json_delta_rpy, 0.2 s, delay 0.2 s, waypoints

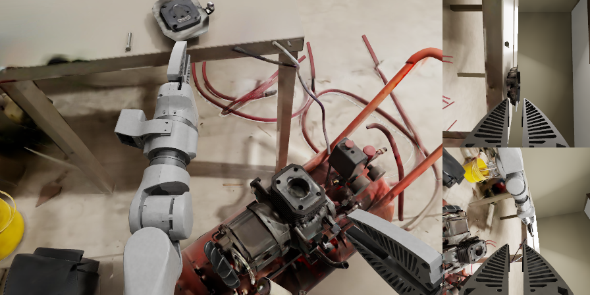R 540 42 865, 63 73 -29, 33 9 94, 26. L 844 376 830, 98 17 -4, 4 2 100, 27. Camera 363 142 1353, 47 19 -86, 21 -97 -10

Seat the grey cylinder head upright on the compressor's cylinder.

{"right": {"position": {"x": 0.3, "y": -0.7, "z": 0.9}, "rotation": {"roll": 0.0, "pitch": 0.2, "yaw": -0.2}, "grip": 0.23}, "left": {"position": {"x": 11.7, "y": 0.5, "z": 1.3}, "rotation": {"roll": 0.0, "pitch": 0.0, "yaw": -0.4}, "grip": 0.23}}
